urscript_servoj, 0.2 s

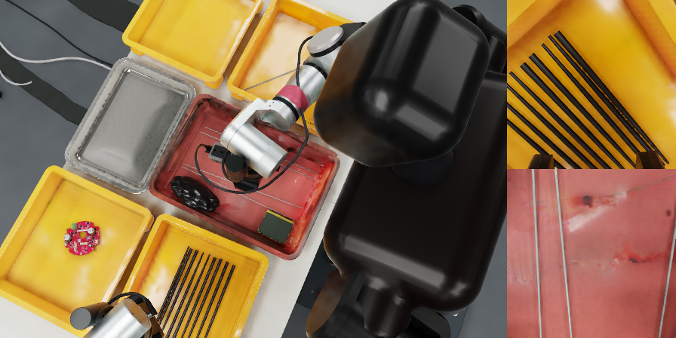R joints -60 -20 56 -98 -40 99 -15, 261 6 102, 1 0 -100, 3 -100 0, 42. L joints -31 77 -20 -95 73 79 13, 326 412 154, 0 0 -100, 83 -56 0, 44. Camera 166 204 1104, 9 -20 -97, -91 -42 0
servoj([-1.0553, -0.3446, 0.9746, -1.7056, -0.6927, 1.7265, -0.2687]) # right
rq_move(16) # right
servoj([-0.5398, 1.3410, -0.3413, -1.6653, 1.2687, 1.3825, 0.2274]) # left
rq_move(2) # left

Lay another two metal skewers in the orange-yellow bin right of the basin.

servoj([-1.0597, -0.2273, 1.0380, -1.4990, -0.6270, 1.6026, -0.2832]) # right
rq_move(13) # right
rq_move(0) # left
